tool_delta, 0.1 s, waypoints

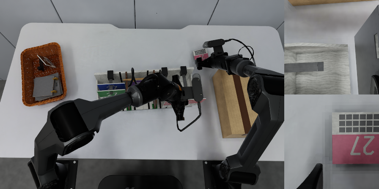R 314 828 505, -13 80 58, 97 0 22, 96. L 165 706 255, 51 85 15, 7 13 -99, 5. Camera 877, 1 93 37, 100 -1 0

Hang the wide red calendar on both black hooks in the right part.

R499500500500500500501 L491485505499498499495
